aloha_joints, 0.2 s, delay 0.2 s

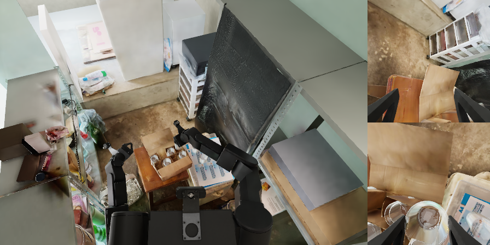R joints -54 13 69 -73 -62 -16 60, 534 30 117, 28 38 -88, 61 -78 -14, 49. L joints 6 -17 11 101 58 21 -49, 478 319 144, 85 -23 -48, 22 -67 71, 66. Camera -110 39 1289, 55 -3 -84, -3 -100 2
[0.110, -0.293, 0.189, 1.758, 1.019, 0.373, -0.862, 0.66, -0.946, 0.220, 1.203, -1.272, -1.075, -0.272, 1.054, 0.49]

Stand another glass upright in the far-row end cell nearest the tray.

[0.110, -0.293, 0.189, 1.758, 1.019, 0.373, -0.862, 0.66, -0.942, 0.218, 1.207, -1.261, -1.073, -0.262, 1.045, 0.38]
